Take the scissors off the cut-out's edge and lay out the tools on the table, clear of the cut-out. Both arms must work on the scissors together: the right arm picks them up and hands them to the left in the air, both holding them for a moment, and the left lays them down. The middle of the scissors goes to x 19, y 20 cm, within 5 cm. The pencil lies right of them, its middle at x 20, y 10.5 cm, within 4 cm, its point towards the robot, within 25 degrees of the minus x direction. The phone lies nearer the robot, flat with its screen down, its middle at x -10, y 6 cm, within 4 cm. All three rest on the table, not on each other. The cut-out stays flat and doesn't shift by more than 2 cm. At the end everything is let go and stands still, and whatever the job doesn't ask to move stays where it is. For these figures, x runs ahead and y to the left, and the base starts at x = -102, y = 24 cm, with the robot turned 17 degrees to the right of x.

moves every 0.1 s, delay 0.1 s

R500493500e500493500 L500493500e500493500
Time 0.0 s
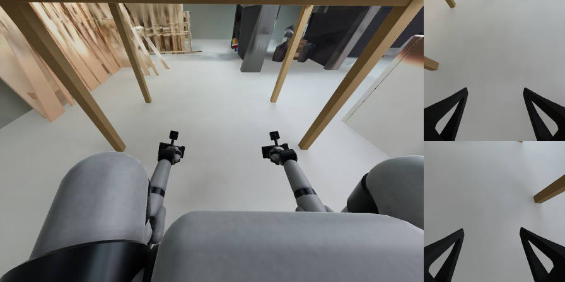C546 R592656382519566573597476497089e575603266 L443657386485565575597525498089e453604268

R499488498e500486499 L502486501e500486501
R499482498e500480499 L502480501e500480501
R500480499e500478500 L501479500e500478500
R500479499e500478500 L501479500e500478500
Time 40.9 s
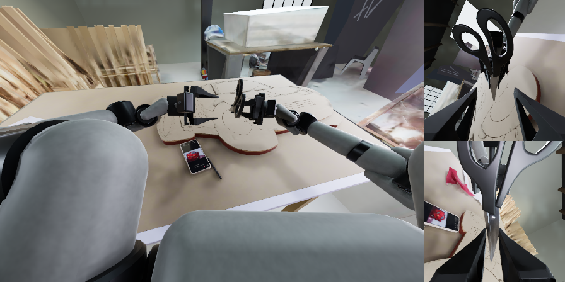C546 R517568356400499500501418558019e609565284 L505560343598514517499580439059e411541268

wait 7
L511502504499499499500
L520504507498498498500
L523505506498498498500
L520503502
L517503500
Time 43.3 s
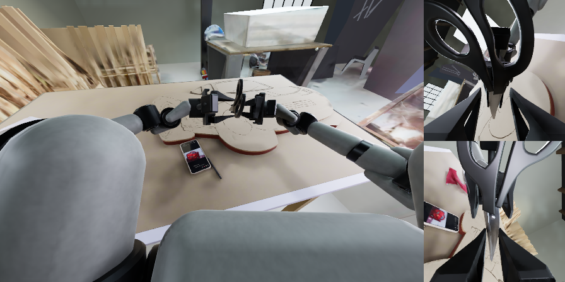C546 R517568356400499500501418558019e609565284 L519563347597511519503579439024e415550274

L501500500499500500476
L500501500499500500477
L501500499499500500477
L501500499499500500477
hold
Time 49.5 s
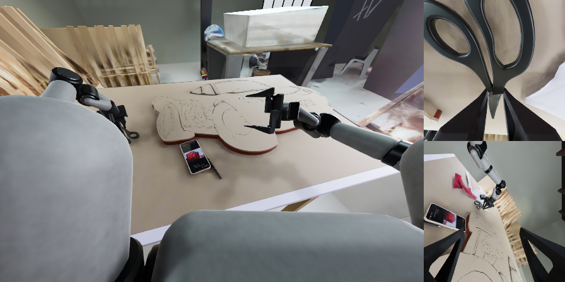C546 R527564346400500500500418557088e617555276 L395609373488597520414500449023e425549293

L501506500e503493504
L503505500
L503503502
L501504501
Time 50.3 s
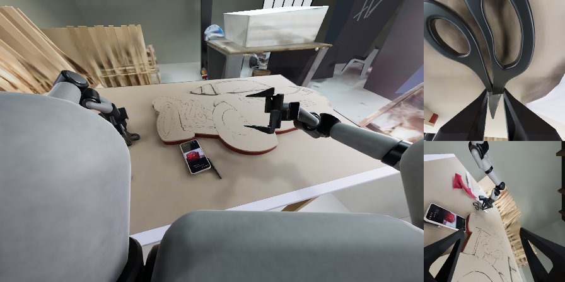C546 R527564346400500500500418557088e617555276 L396614373489598519414500450023e426548294

L497499500
L497500500
L499501500
L500501500
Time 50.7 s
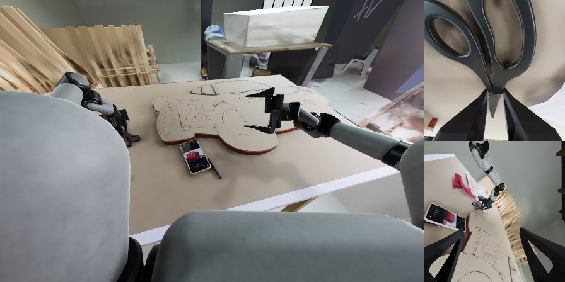C546 R527564346400500500500418557088e617555276 L394614373488597519414500449023e427547294

L500502500e501494500
L500503500e502493501
L500503499
L499504499
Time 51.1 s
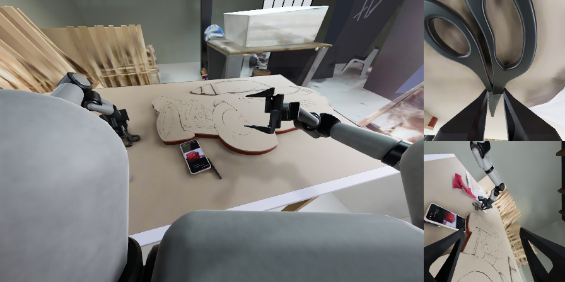C546 R527564346400500500500418557088e617555276 L394614373489597520414501449023e427546294

L500504499
L500505499
L500505499
L501505499
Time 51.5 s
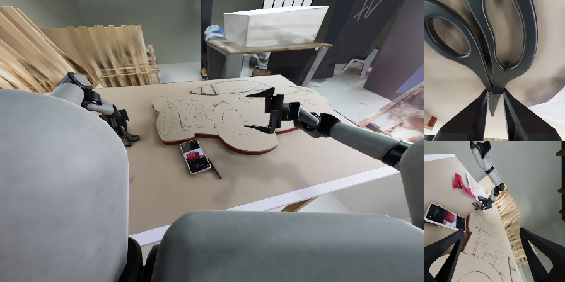C546 R527564346400500500500418557088e617555276 L394614374488597520414500449023e427546294

L501506499e501496501
L500505498e501496501
L501503498
L501504498
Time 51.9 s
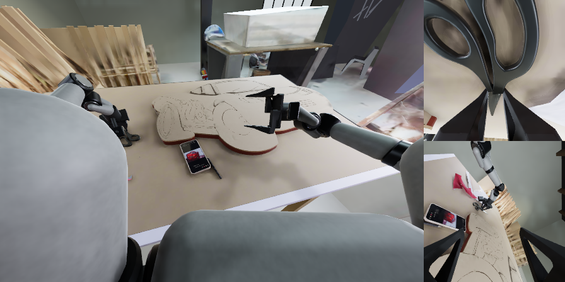C546 R527564346400500500500418557088e617555276 L394615374488597521414501449023e427545295

L500504498
L501504498
L500500500500500500490
L500500500
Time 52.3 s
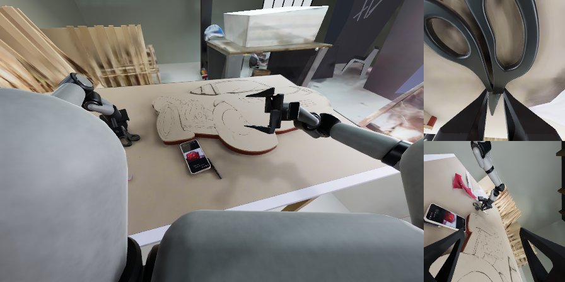C546 R527564346400500500500418557088e617555276 L394615374488597521414501449023e428545295

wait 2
L499500499500500500527
L499500500500500500527
L500501500500500500524
L496501497499499502506
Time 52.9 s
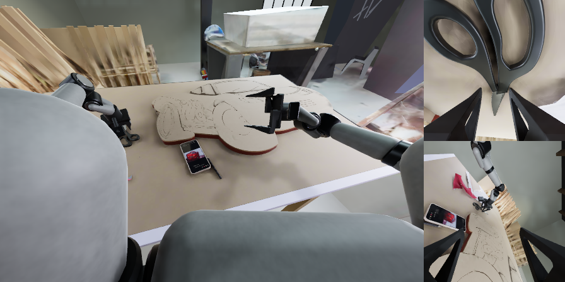C546 R527564346400500500500418557088e617555276 L395615375490597522414503450048e428545295

L496501497
L497502497
L498501498
L498497497
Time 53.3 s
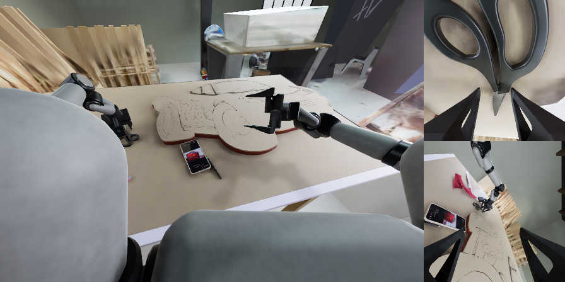C546 R527564346400500500500418557088e617555276 L395615375489597522414502449049e427544294

L499493496
L501482494
L501472494
L510465493498501500540
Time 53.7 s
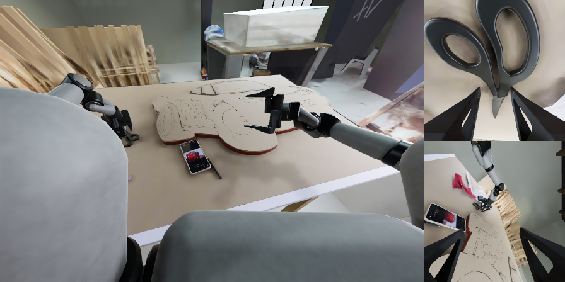C546 R527564346400500500500418557088e617555276 L397613371490598519414501449049e425541292

L520459494497501498540e498466490
L532461493496502497527
L537464491495502497507
L540467490494501497500
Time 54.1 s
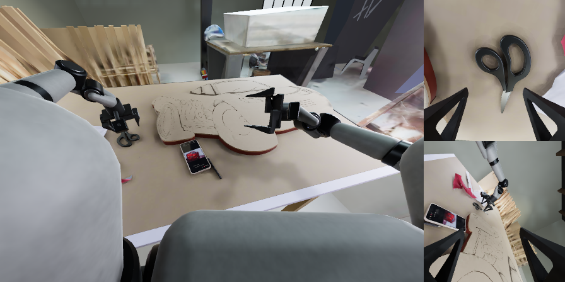C546 R527564346400500500500418557088e617555276 L410603366495599510413500451089e425531288

L543468490494501496500
L546470490494502496500
L547472489494502496500
L547476488495502497500
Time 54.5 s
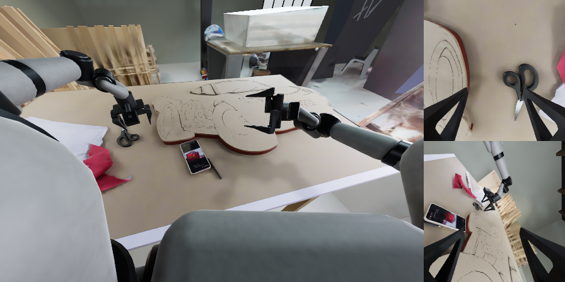C546 R527564346400500500500418557088e617555276 L426596361501600499412500452089e426523286

L548480488497502498500
L548486487499502499500
L548490486
L548495485503502500500
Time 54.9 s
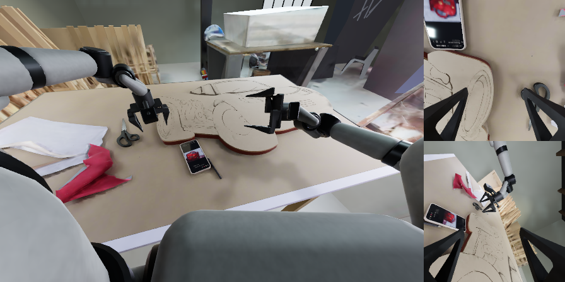C546 R527564346400500500500418557088e617555276 L446592354503600492411499454089e427517282

L549498485504503501500
L549500486505503501500
L548501486505502501500
L544504487505502501500
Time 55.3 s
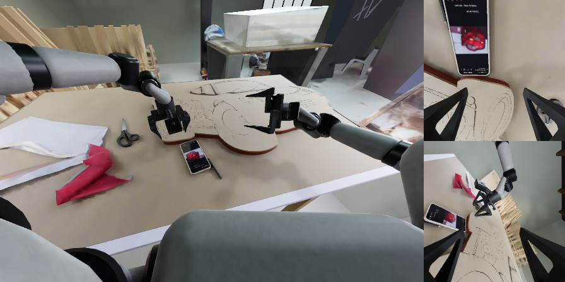C546 R527564346400500500500418557088e617555276 L468595346501600496410499456089e428513279

L541507488504502501500
L532511492503502501500
L526514495503503500500
L513516499e499510507
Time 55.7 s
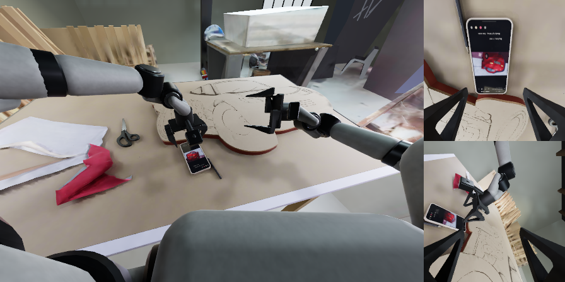C546 R527564346400500500500418557088e617555276 L480600342499600500410499457089e428514280

L507517499e498511506
L503512501
L502503504
L503498505
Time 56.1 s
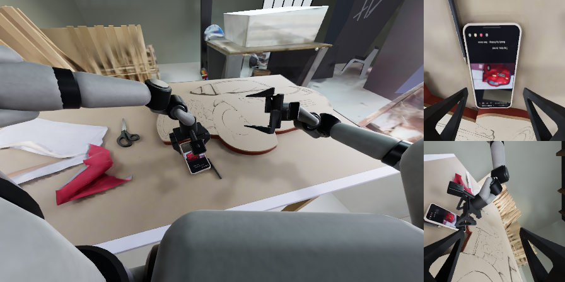C546 R527564346400500500500418557088e617555276 L481607340500600499409499458089e428517282

L503496505
L502495505
L501495505
L502494505
L502494505
L501496503
L501498502
L500498502
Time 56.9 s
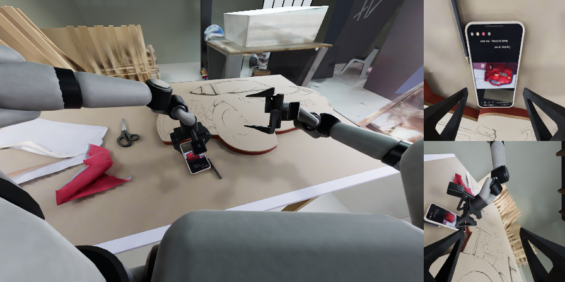C546 R527564346400500500500418557088e617555276 L481607341500600499409500458089e428517282

L500498501
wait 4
L500502501
L500505501
L500506501500499500500
L500507500
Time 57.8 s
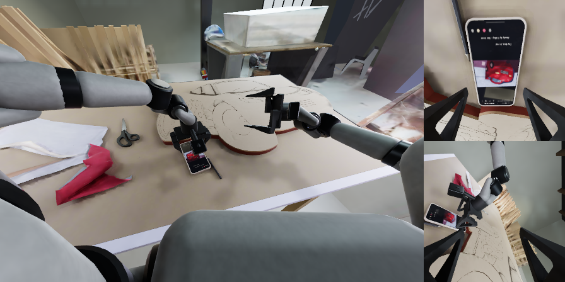C546 R527564346400500500500418557088e617555276 L481607342500600501409500458089e428517282

L499508500
L499508499
L499508499
L499509499
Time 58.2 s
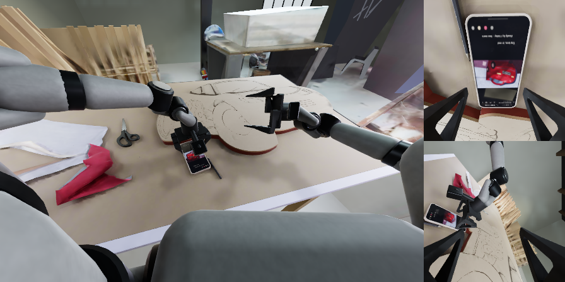C546 R527564346400500500500418557088e617555276 L482609342500600501409501458089e429518283

L499509499
L499508498
L499508497
L499508497
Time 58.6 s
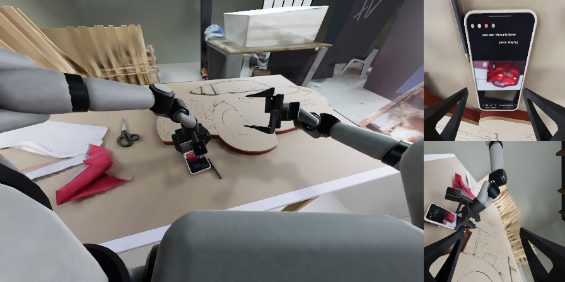C546 R527564346400500500500418557088e617555276 L482611343501600502409501458089e429519284

L498508497
L499506498
L498506498
L499506497
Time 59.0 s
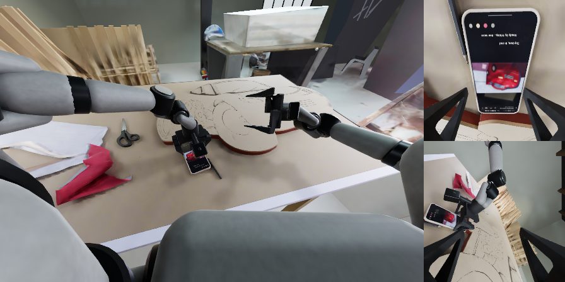C546 R527564346400500500500418557088e617555276 L482612343501600502409501458089e429519284

L500500500500500500500
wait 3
L498501498
L497500497
L496500496499499500500
L497500496
L497503496
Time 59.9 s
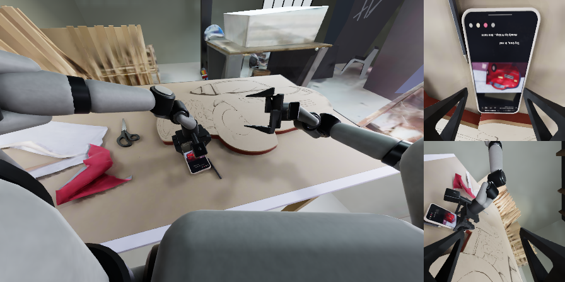C546 R527564346400500500500418557088e617555276 L481612343501600502410501457089e429519284

L498504496
L499506496
L499507496
L499507496
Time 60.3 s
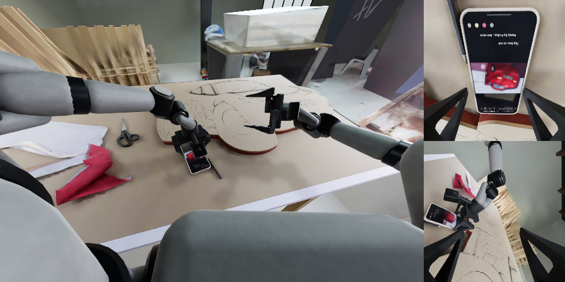C546 R527564346400500500500418557088e617555276 L481613343501600502410502457089e429520284

L498506497
L498505498
L498505498
L498505498
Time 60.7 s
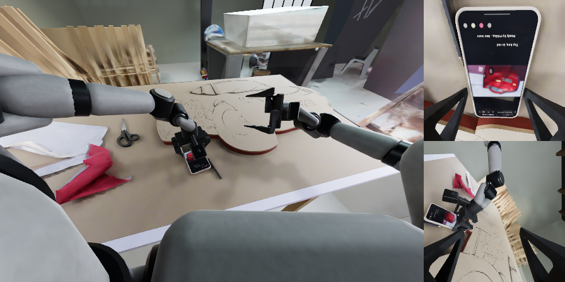C546 R527564346400500500500418557088e617555276 L481614342501600502410502457089e428520284

L498505498
L498505498
L499506498
L500500500500500500500
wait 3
L500501500500500500460
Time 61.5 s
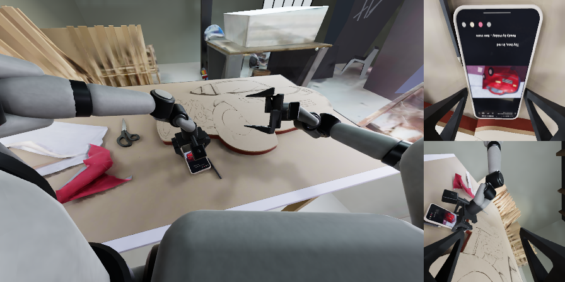C546 R527564346400500500500418557088e617555276 L481615342501600502410502457089e429521284

L500500500500500500460
L499501499500500500460
L499501499500500500460
L500501499500500500460
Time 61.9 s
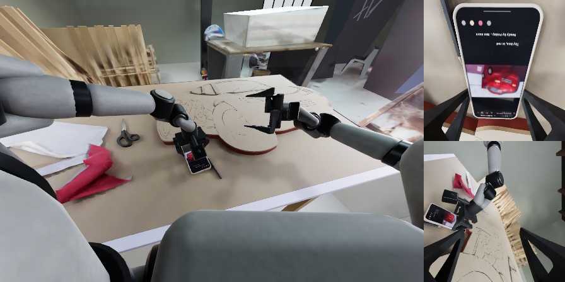C546 R527564346400500500500418557088e617555276 L481615343501600502410502457079e429520284

L500496499
L499492499
L500482499
L501473499
L505468501499500495490
L509467504500499489490
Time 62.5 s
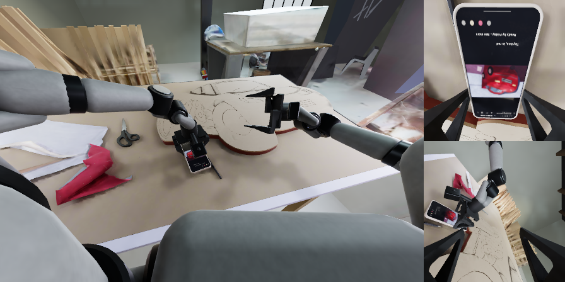C546 R527564346400500500500418557088e617555276 L482608341504600500410504457079e428518282

L513470506500499484490
L514474505499498481490
L518476507498498478490
L518479506498498476490
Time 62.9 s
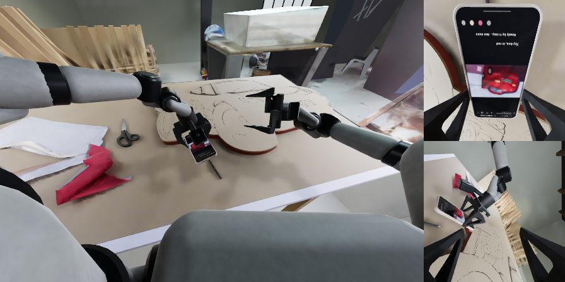C546 R527564346400500500500418557088e617555276 L489598344529596499414525456079e426518280

L519480505498498475490
L519480505498497475490
L520479507498497475490
L520478506498498475490
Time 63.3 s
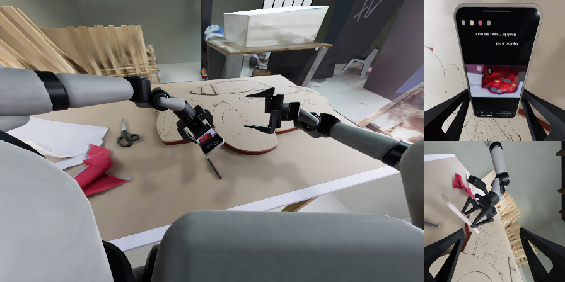C546 R527564346400500500500418557088e617555276 L497591345560580497429551452079e424522280

L520478506498498475490
L521478506498498474490
L520478506498498474490e497524507
L522478505498499474490
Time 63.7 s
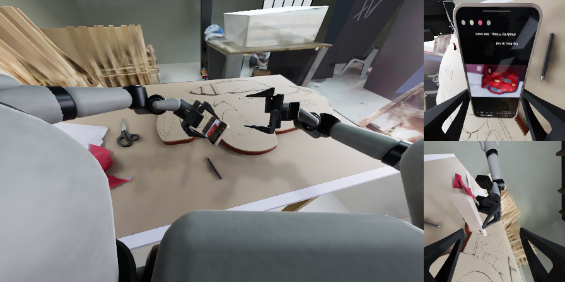C546 R527564346400500500500418557088e617555276 L503583348583555498452570448079e423529283

L522478504498499474490
L522479504498499474490
L520477506498498475490
L518478505498498477490
